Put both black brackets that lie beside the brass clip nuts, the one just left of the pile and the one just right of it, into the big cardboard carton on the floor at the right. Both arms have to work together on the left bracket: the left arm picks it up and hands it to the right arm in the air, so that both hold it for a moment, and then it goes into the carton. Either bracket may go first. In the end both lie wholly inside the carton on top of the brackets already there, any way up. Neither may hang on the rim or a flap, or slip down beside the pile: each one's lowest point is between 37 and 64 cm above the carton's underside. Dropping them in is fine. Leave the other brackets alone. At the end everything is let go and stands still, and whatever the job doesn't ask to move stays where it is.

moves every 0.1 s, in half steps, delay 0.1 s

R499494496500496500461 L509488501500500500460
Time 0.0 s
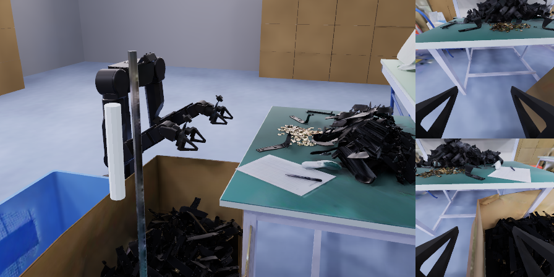C520 R494655654589533470468500405099e387683677 L531659758587536467465500406099e434683807

R499494496500490500461 L516478503500498500460
R494480479497482499474 L541446502499498496460
R495466468497476499495 L561426503499498496460
R499452449494470500500 L591416510499498496460
R504448447495462498500 L608422512500500500465
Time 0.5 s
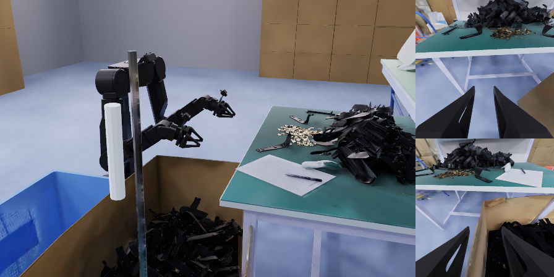C520 R494649653595532493491504400059e385677663 L540647757587536467464500407016e447680805

R510448433492462501500 L625442516501500504484
R515452431495462504500 L632456518502500506500
R545446424495462508500 L634484517504500511500
R570446417494464513500 L638496516505500513500
R609468437494476519500 L639508513506502517500
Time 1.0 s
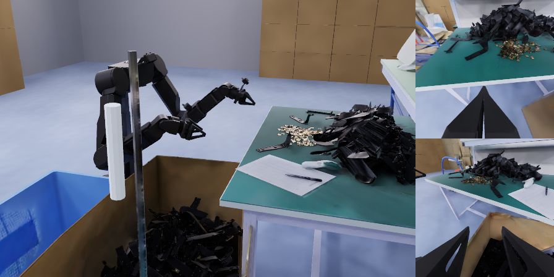C520 R501632640590532529531499405059e394660637 L570635759585540465461501408000e476666804

R632498461494490525500 L639514509507502521500
R641524502495492527500 L628520500508502523500
R644532520496492525500 L617524489507502525500
R639536531496492525500 L600530487507502525500
R639540531494496525500 L590530489509502524500
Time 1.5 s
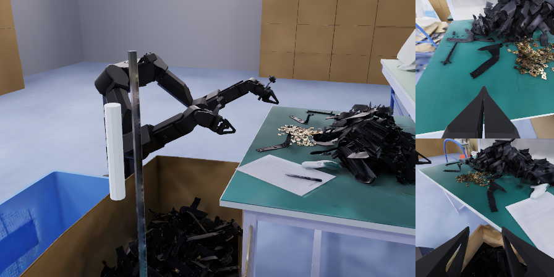C520 R533631637581550532538498407059e424641629 L600635758577554465458501409000e497646802

R627538533496496523500 L568530493508500523500
R615540535497496522500 L550528497507498519500
R585540524497498520500 L528526496505500513500
R564534519498500518500 L517524494506500511500
R538530510498500513500 L508516497504500505500
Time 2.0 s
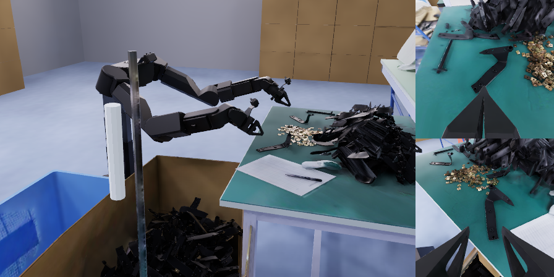C520 R558636643573560532540499408059e447626636 L611639757570564467458500409000e506630799

R525522510500500511500 L503506497
R511516507496500508500 L501504496
R505512507 L501504496
R503506508 L501504496
R503506508 L501504496
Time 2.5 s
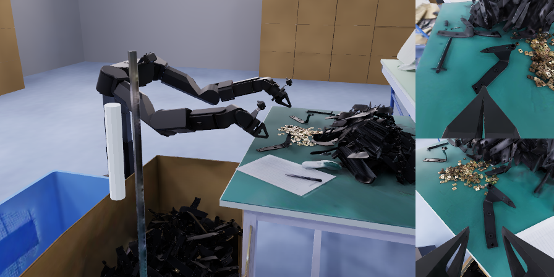C520 R561639644571563532540501408059e452621638 L612640757569564467458500409000e507629799

R503504508
R503504509 L501498496
R503502509 L501498496
R500502506 L499498496
L499500496
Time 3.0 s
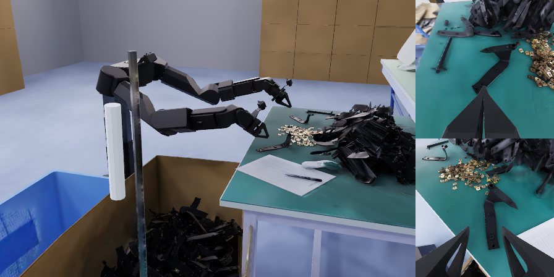C520 R561639645570564531540501409059e452621638 L612640757569564468458500409000e507628798

hold
hold
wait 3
R508506497503500497500 L509504495499492498500
R516510496504502492500 L518506491499484496500
R526532490504506494500 L532522476496474495500
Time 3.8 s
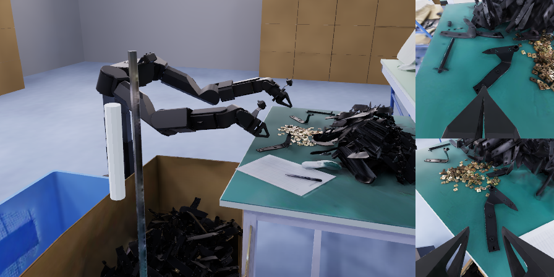C520 R563639644573561532540500408059e453621639 L614640757573563472463501407000e508627796

R535544496505506492500 L545534471497464491500
R523558500505504496500 L528556473497476499500
R508566499 L508576480500490506500
R498556494 L502570506500494506500
R497546497502502506500 L498558513501496508500
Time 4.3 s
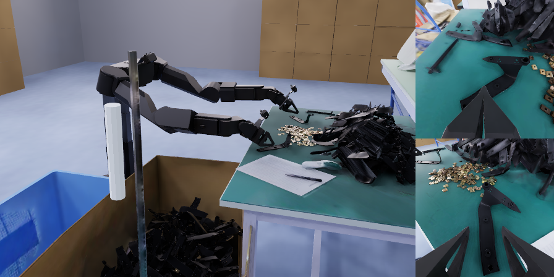C520 R567650643577556531537500407059e456619641 L620650751580558484481500402000e509623786

R499530503 L502530510
R499530504 L502518510
R499524504 L500524511
R499524503 L497530510
R499520503 L490528508
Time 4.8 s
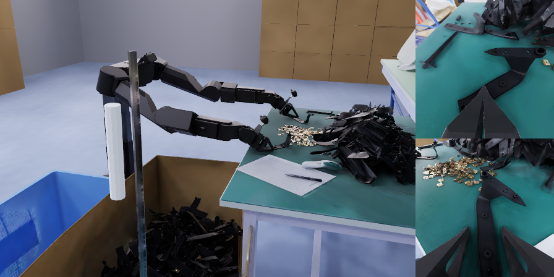C520 R568653643578555531537500407059e456619641 L621652752581557485482500402000e509623786

R497520503 L482524509
R497520503 L470522505
R497518503 L461522504
R497518503 L457522505
R497520503 L455522506
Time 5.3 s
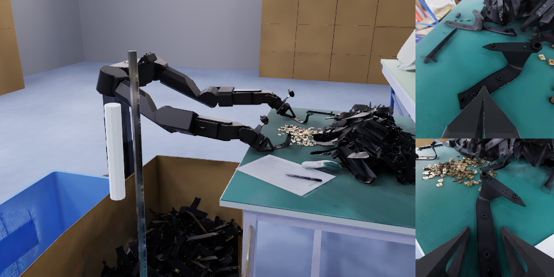C520 R568653643578555531537500407059e457618641 L615652751580558485481501402000e505632787

R497514503 L455520506
R496510501 L455522504
R497510503 L456514503
R496510501 L456514501
R496510501 L463514498
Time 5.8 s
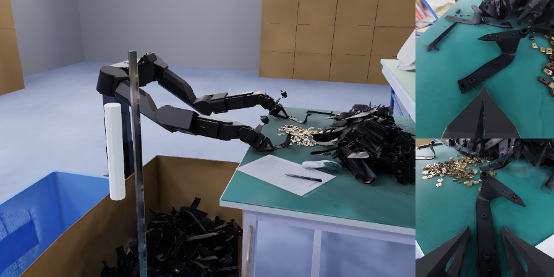C520 R568653643577555531537500407059e457618642 L606653751580559486482501402000e499643790

R496510501 L472514499
R497510503 L483504500500502500500
R497510503 L490498502501504502500
R497510503 L500482500501522504500
R497510503 L507468502501540504500
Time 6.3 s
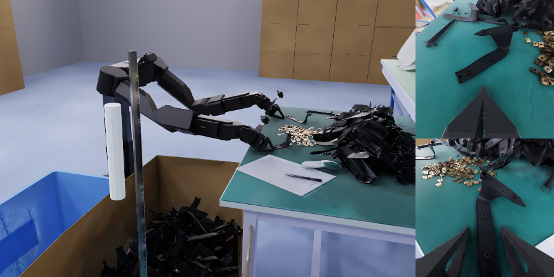C520 R568653643577555531537500407059e457618642 L601653747577560478472501404000e498645792

R497510503 L517464517501542504500
R496510501 L524466530503538503500
R497510503 L519482523502536506500
R496510501 L513496512503534508500
R496510501 L512506517503522508500
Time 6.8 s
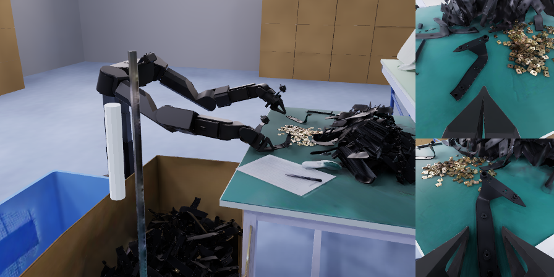C520 R568653643577555531537500407059e457618642 L603645746561562451437502423000e504635799

R496510501 L511504519500512506500
R498510501 L506508517499504504500
R496510501 L504508516
R496510501 L502504512
R496510501 L502502512
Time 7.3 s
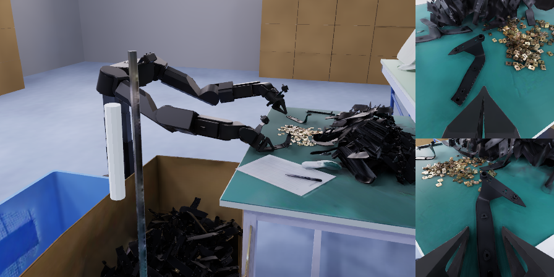C520 R568653643577555531537500407059e457618642 L604646747557564448432501426000e507629801

R496510501 L502502512
R496510501 L502502512
R496510501 L501502508
R496510501
R496510501
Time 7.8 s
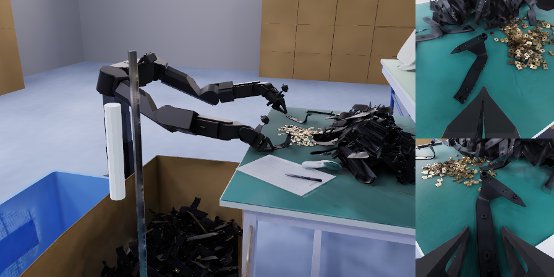C520 R568653643577555531537500407059e457618642 L605646748557564448433500426000e507629802

R496510501
R496510501501498502460 L510502503501494502500
R496510501501498502460 L518502508501488502500
R498510501499500503460 L538504512501474504500
R499510503499500503469 L555500516503462503500
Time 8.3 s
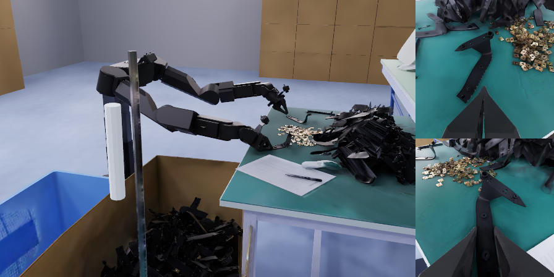C520 R568653643577555531537500407031e457617642 L609647753562565456442500418000e508626800

R497510503499498503469 L550504503504466505500
R497510503499500503469 L542512493502470506500
R499510503 L521530494502482506500
R497510503 L502544493503496508500
R497510503 L496542495
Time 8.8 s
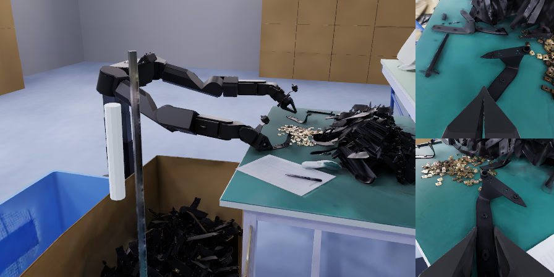C520 R568653643577556531537500407031e457617642 L619649755570565471462499408000e511616794

R497510503 L492538495504502505500
R497510503 L497512486
R497510503 L497518486
R497510503 L495522487
R497510503 L491526488
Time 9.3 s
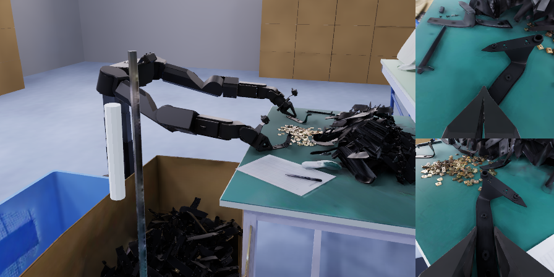C520 R568653643577556531537500407031e457617642 L619653756570565471462499407000e512615794

R497510503 L491522488
R497510503 L493520488
R497510503 L491520488
R497510503 L489522487505502507500
R497510503 L491518486
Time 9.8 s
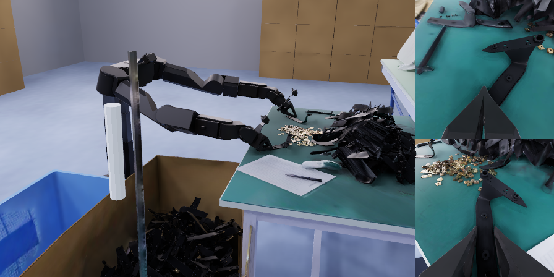C520 R568653643577556531537500407031e457617642 L620653756570565471462499407000e512613793

R497510503 L491518486
R497510503 L491518488
R497510503 L491518488
R494498502 L490518489
R492486503 L485518488
R479456489 L476518492
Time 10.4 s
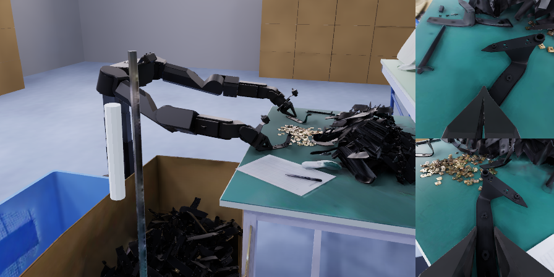C520 R568653644575558530537500407031e455619640 L619653755569566472462501408000e511616793

R465426474502502495490 L467518497
R446398432502506487490 L465518502
R430380402501510480490 L464518511
R417396381500512481490 L463520516
R410422381498512484490 L463520520
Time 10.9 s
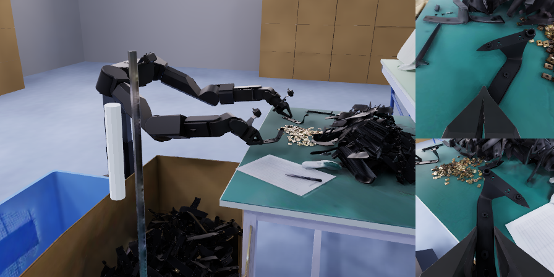C520 R553641631576558528533502406031e442628633 L612653753569566471460501408000e506631796

R402448389498514488490 L463522522
R396454395498514490490 L463522522
R386464403497516492490 L463522522
R381468407495518493490 L464522524
R375476420495516493490 L472522523
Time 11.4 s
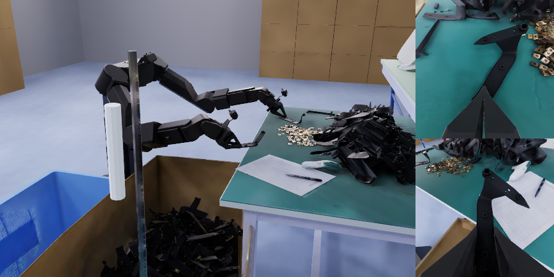C520 R526639608579558519522503402030e419634623 L604653753570565470460501408000e501640798

R373480425494516496490 L479524525
R371490432493516498490 L487514524
R372496434493518498490 L493506522499500504500
R379516437494516500490 L501486515500516506500
R388532438494514500490 L509468507503530508500
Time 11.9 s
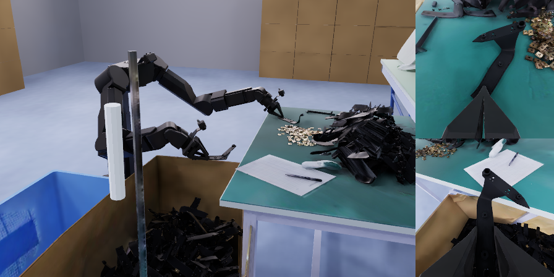C520 R496647592578562508508503400030e393640619 L600653752566567465453500412000e501640800

R404554441494514502490 L523458511504532505500
R416572443495514504490 L526452508503534503500
R434584447497512503490 L524456515503522501500
R444594444498512505490 L523466523500510500500
R458584449499510504490 L514478521
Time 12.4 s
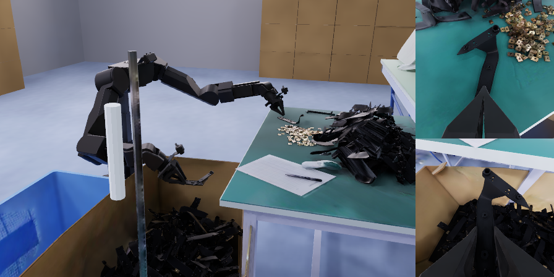C520 R477670582575567499499500400030e377642621 L602648749551571451431500428000e507629802

R472570459501510502490 L512484521
R488546472502506499490 L511474519
R495530487 L513470519498496494500
R500508489 L512468517498496494500
R505488492 L511468517498498494500
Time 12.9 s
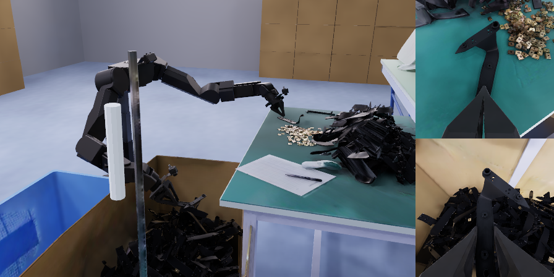C520 R472685576572569497495501400030e376644622 L602650750550572452431499428000e507627802

R510480492 L509470514
R511480494 L509476507
R511480494 L504486499
R509480495 L499494498
R507486495
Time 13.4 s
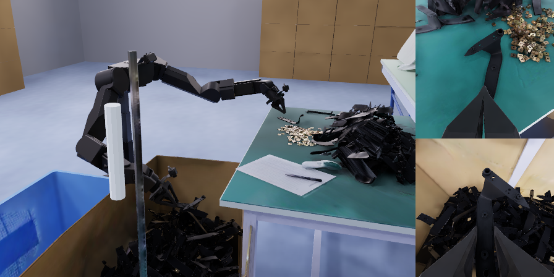C520 R472685576573569497495501400030e376644622 L604646752552570451432500427000e508626803

R506486494
R504486494 L500504500
R504488494 L500504500
R501494497 L500504500
R501494497 L500504500
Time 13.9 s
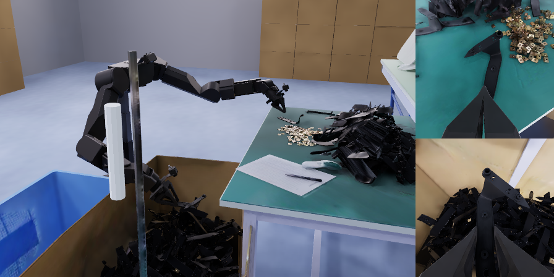C520 R473683576574568497495501400030e377643622 L604646752552570451431500427000e508626803

R501496497
L500504500
hold
hold
hold
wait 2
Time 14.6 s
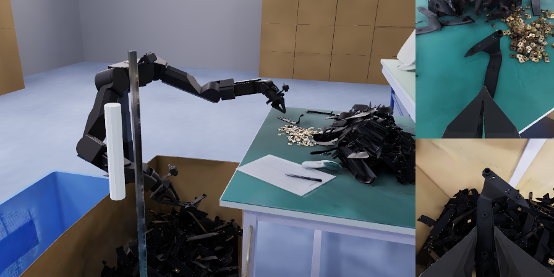C520 R473683576574567497495501400030e377643622 L604646752552570451431500427000e508625803

hold
L499502492496506495540
L499506485491512493540
L495520481485520488540
L496530478482526485531
L499542498492514495518
L503550514501500504508
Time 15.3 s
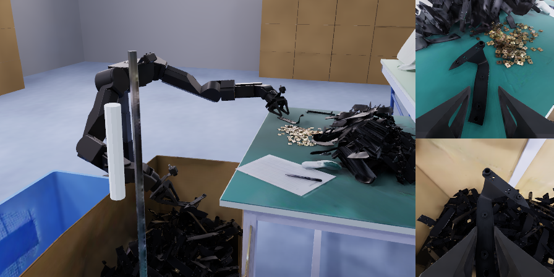C520 R473683576574568497495501400030e377643622 L603649745549556433420499440058e508624804

L502536512
L501528508
L500524506
L498524507
L498524505
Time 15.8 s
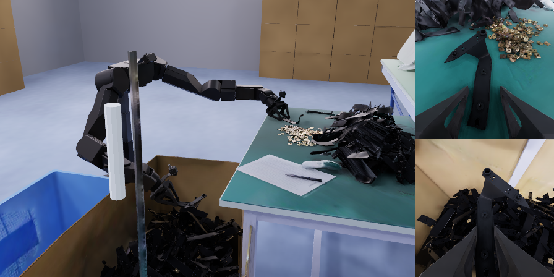C520 R473683576574568497495501400030e377643622 L603653745550555433420499440059e509623804

L498520505
L498518505
L496518506
L496518506
L498518505
L497518503
L498518505
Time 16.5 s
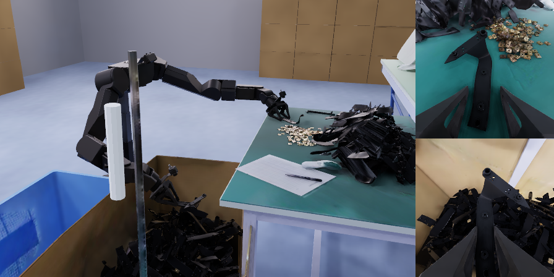C520 R473683576574568497495501400030e377643622 L604653745550555433420500440059e509622804

L496516506
L496516506
L495516504503500501460
L497516503503500501460
L495518504503500501460
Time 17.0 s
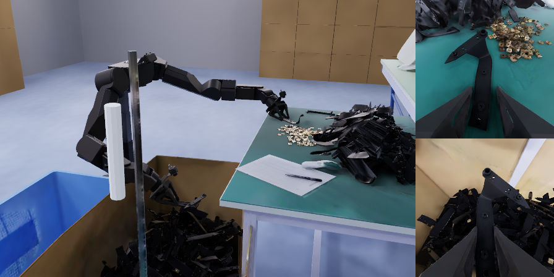C520 R473683576574568497495501400030e377643622 L604653745550556434420500440030e509622804

L495516504501500502470
L497516503501500502470
L497516503501500502470
L496516506
L495516504
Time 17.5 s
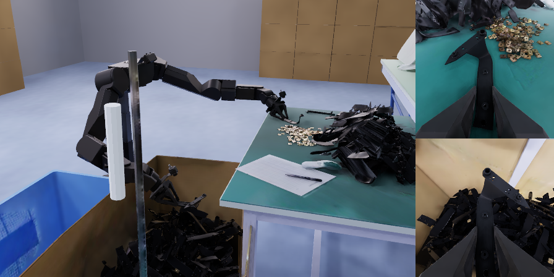C520 R473683576574568497495501400030e377643622 L604653745550555433420500440030e509622804

L495516504
L495516504
L495516504
L495516504
L495516504
L495516504
R500500500500502500520 L493506505
R500500500500502500520 L491496505
R499502504500500500519 L484468502498502501490
R499502504 L476438498495504498490
R503486508499498498500 L463408481488512490490
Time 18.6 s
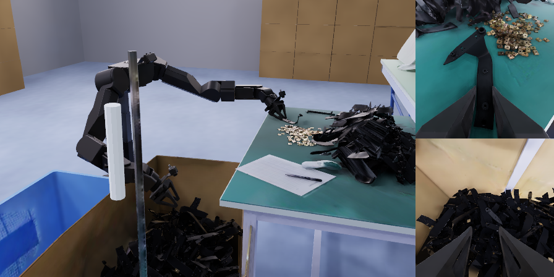C520 R473683576574568496495501400049e377643622 L600653746546561435419498441030e507626804

R506470511499494498500 L454380461481520483490
R517430517499490492500 L442388440477528478490
R519404518498486488500 L430412425473532478490
R534374530496480484500 L422454413472536482490
R546360539498478482500 L422474409472538482490
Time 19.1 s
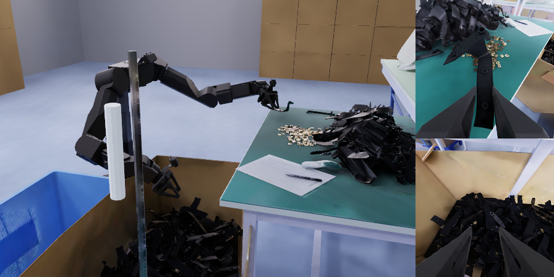C520 R475670581576565505504503400049e378641620 L584637734534545417408499462030e503635804

R560364555497476480500 L439478424476530485490
R564380566498474482500 L450478439479524489490
R577402583499472485500 L465478455484518491490
R584412591501472485500 L475484466490512495490
R596430606503470484500 L487486481494506496490
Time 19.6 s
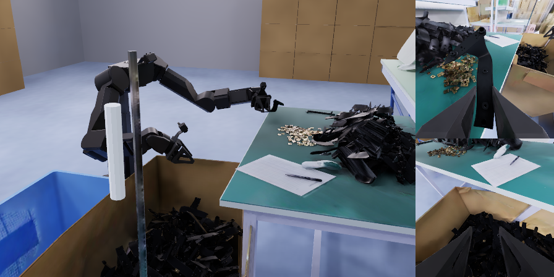C520 R491640595582553521525501403049e388637618 L574635721520530407402502480030e502639800

R596444608503470486500 L494488489497504497490
R598450611506472487500 L495490493
R597452609504474488500 L498488494
R594460613507476489500 L500484494
R594464613507478489500 L500484494
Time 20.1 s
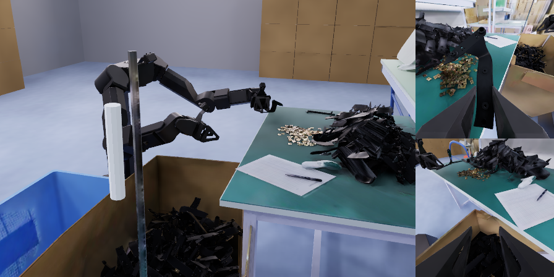C520 R513627621581543541545500411049e409638621 L573635721519530406402502481030e502639800

R590474614505480492500 L498488494
R590478614505482492500 L498492494
R587482617506484494500 L498492494
R586486620507486495500 L499494498
R583490623506488494500 L500494500
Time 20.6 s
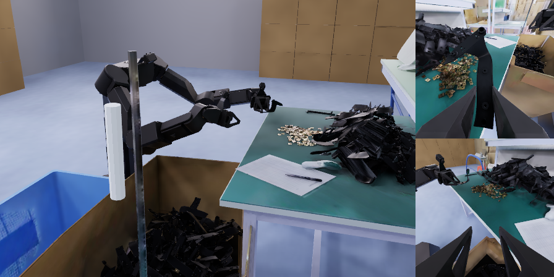C520 R534622648577535553557500418049e430639631 L573635720518529406402501481030e502639799

R584492625506488494500 L500494500
R583496623507490495500 L500494500
R586496620508490497500 L500494500
R585496616506490498500 L500494500
R587500611504492499500 L500494500
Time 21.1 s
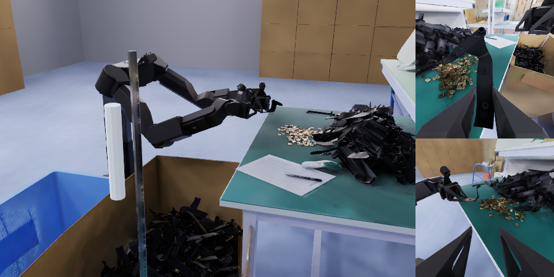C520 R555620676575527560563499422049e449637645 L573635720518529406402502481030e502639799

R575502594504494501500 L502494499
R563506579503494503500 L502496499
R546510549
R531508533
R515508518
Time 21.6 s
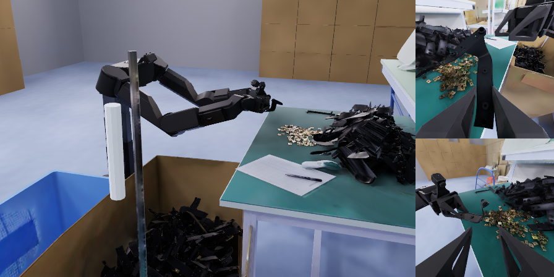C520 R568619691573525563565500424049e461630654 L573634720518529406402502481030e502639799

R507506512
R503504509
R503502509
R503502509
R503500509
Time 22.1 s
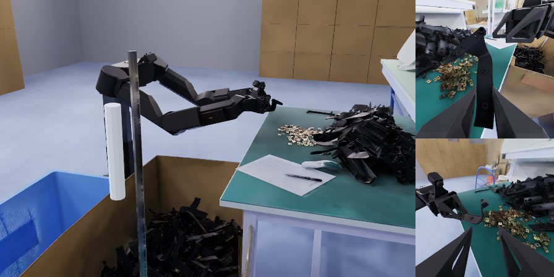C520 R569620692573525563565501424049e462629655 L573634720518529406402502481030e502639799

R501500508
R500500506
hold
hold
R507502508499498498500
R512504515
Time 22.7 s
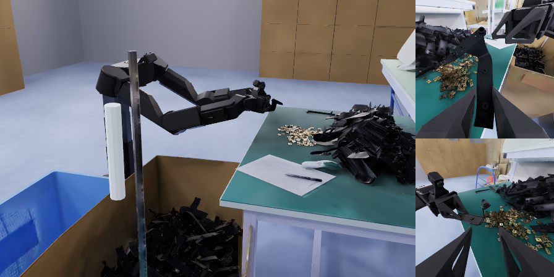C520 R570620693573525564566500425049e463626656 L573634720518529406402502481030e502639799

R525510527498494501500
R535514538497492499500
R539518537
R536522534
R525524521499500504500
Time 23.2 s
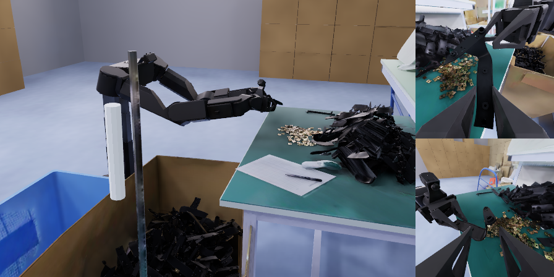C520 R577621702571524566569497427049e469618660 L573634720518529406402502481030e502639799

R517520511
R508510499
R502508495
R499504498
hold
